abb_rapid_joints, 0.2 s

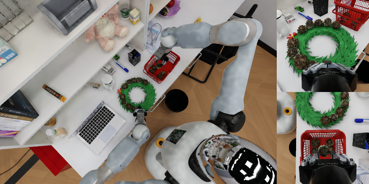R joints -110 -55 35 95 56 0 -44, 453 -340 166, 0 8 -100, 100 6 1, 33. L joints 10 -50 74 -120 -81 20 -46, 369 -53 38, 48 -47 -74, -70 -71 0, 0. Camera 223 118 1227, 18 -20 -96, -73 -68 0
T_ROB_R: MoveAbsJ [-109.5,-55.1,34.8,95.2,56.0,-0.1,-44.0], vmax, fine, tool0;
T_ROB_R: g_MoveTo 32.9;
T_ROB_L: MoveAbsJ [10.0,-49.9,73.9,-119.7,-80.6,19.7,-45.5], vmax, fine, tool0;
T_ROB_L: g_MoveTo 0.0;

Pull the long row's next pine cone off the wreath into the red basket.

T_ROB_R: MoveAbsJ [-110.9,-55.0,34.8,94.9,55.9,0.1,-42.7], vmax, fine, tool0;
T_ROB_R: g_MoveTo 18.1;
T_ROB_L: MoveAbsJ [10.0,-50.0,73.8,-119.8,-80.9,19.9,-45.5], vmax, fine, tool0;
